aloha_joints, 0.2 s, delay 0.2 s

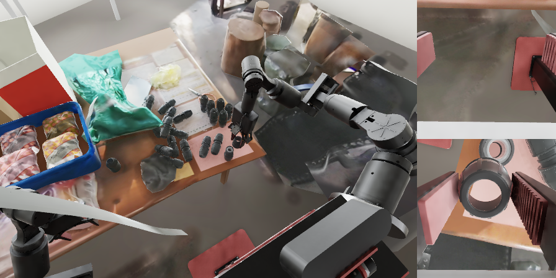R joints -45 62 77 -105 60 124 -41, 410 -213 155, 0 2 -100, 98 22 0, 45. L joints 51 73 -97 -114 -47 143 -49, 364 469 168, -1 -1 -100, 1 -100 1, 86. Camera 27 175 1036, 44 -27 -85, -50 -87 2
[0.899, 1.270, -1.687, -1.989, -0.823, 2.501, -0.861, 1.00, -0.780, 1.087, 1.337, -1.832, 1.053, 2.172, -0.720, 0.52]

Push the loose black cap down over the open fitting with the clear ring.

[0.899, 1.270, -1.687, -1.989, -0.823, 2.501, -0.861, 1.00, -0.748, 1.137, 1.294, -1.790, 1.009, 2.157, -0.714, 0.38]
